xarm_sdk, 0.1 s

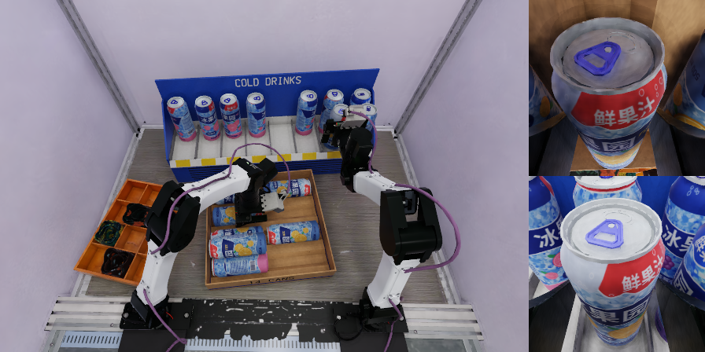R 566 -251 218, 100 7 -1, 7 -100 0, 79. L 309 79 40, -3 3 -100, -99 -11 3, 64. Camera -95 -21 892, 56 2 -83, 1 -100 -2
right.set_servo_cartesian([566.2, -250.9, 217.8, 160.5, -89.5, 23.7])
right.set_gripper_position(744)
left.set_servo_cartesian([309.2, 79.5, 40.0, 178.4, 1.8, -83.5])
left.set_gripper_position(605)

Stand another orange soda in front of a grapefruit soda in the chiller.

right.set_servo_cartesian([529.6, -254.5, 168.0, 183.0, -80.5, 1.0])
right.set_gripper_position(751)
left.set_servo_cartesian([322.7, 73.0, 75.2, 183.6, -3.8, -80.6])
left.set_gripper_position(221)
